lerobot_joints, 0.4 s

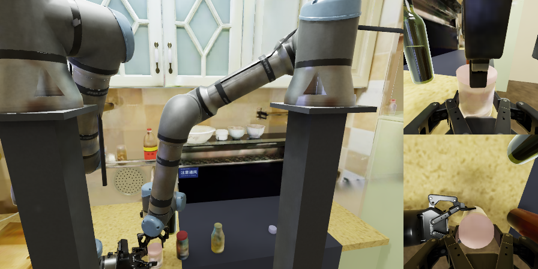R joints -25 -208 -49 -13 90 49, 356 145 85, 0 -1 -100, 27 -96 1, 69. L joints -45 -238 -31 -67 33 159, 354 149 36, 24 -95 -22, -97 -25 0, 65. Camera -435 53 815, 96 -16 -23, -16 -99 0
{"right_j1.pos": -24.7, "right_j2.pos": -208.0, "right_j3.pos": -48.9, "right_j4.pos": -13.4, "right_j5.pos": 89.9, "right_j6.pos": 49.1, "right_grip.pos": 79, "left_j1.pos": -45.0, "left_j2.pos": -237.8, "left_j3.pos": -31.3, "left_j4.pos": -66.5, "left_j5.pos": 32.6, "left_j6.pos": 158.8, "left_grip.pos": 74}

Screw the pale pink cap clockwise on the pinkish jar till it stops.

{"right_j1.pos": -24.7, "right_j2.pos": -207.9, "right_j3.pos": -49.1, "right_j4.pos": -13.3, "right_j5.pos": 89.8, "right_j6.pos": 51.0, "right_grip.pos": 33, "left_j1.pos": -45.0, "left_j2.pos": -237.8, "left_j3.pos": -31.3, "left_j4.pos": -66.6, "left_j5.pos": 32.6, "left_j6.pos": 158.8, "left_grip.pos": 29}
